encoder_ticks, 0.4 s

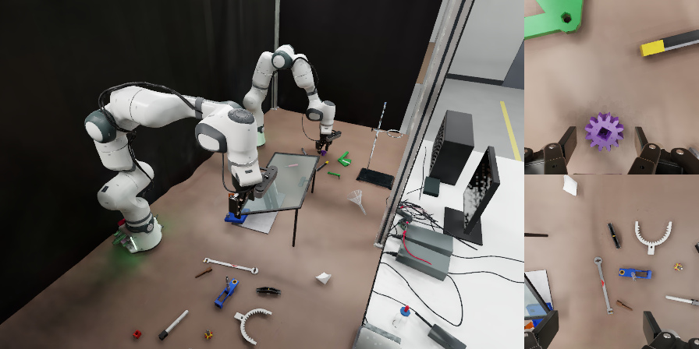R joints 6 -1 -2 -97 2 94 0, 548 -487 436, -4 5 -100, 3 -100 -5, 88. L joints 10 18 1 -140 0 159 37, 477 626 30, 0 0 -100, -44 -90 0, 65. Camera 954 -1103 1122, -39 70 -60, 88 48 0
2111,2037,2027,943,2071,3122,2042,88,2157,2256,2059,453,2050,3855,2464,65

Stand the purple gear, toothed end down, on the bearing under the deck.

2111,2037,2027,943,2071,3122,2042,88,2158,2265,2054,465,2045,3852,2465,65
